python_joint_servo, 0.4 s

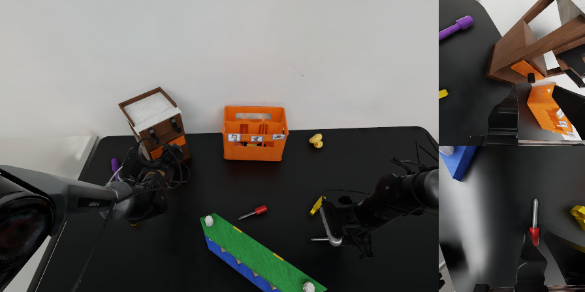R joints 6 104 -35 23 23 -106, 235 -242 21, 0 15 -99, 100 -1 -1, 29. L joints -25 107 -39 -41 -39 -38, 419 195 129, 87 1 -50, 41 -57 71, 67. Camera 27 36 628, 65 3 -76, -1 -100 -4
right.servo_j([0.110, 1.815, -0.603, 0.408, 0.404, -1.854])
right.gripper.move(0.029)
left.servo_j([-0.433, 1.863, -0.673, -0.711, -0.675, -0.669])
left.gripper.move(0.067)

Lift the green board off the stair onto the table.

right.servo_j([0.119, 1.786, -0.613, 0.353, 0.429, -1.791])
right.gripper.move(0.030)
left.gripper.move(0.068)
